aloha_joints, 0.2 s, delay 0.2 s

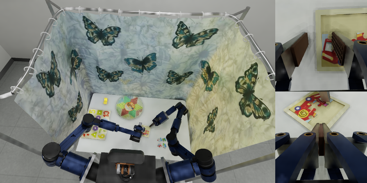R joints 152 -117 -55 -28 112 -142, 410 -164 22, -37 67 -64, 87 49 0, 0. L joints 6 105 -68 -60 74 -93, 376 -56 23, 35 -2 -94, -17 -98 -4, 38. Camera -146 -44 1390, 57 2 -82, 6 -100 2
[0.112, 1.824, -1.183, -1.051, 1.296, -1.625, 0.50, 2.646, -2.042, -0.954, -0.489, 1.947, -2.478, 0.00]

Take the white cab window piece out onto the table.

[0.108, 1.859, -1.113, -1.066, 1.277, -1.588, 0.51, 2.648, -2.045, -0.956, -0.502, 1.946, -2.475, 0.00]
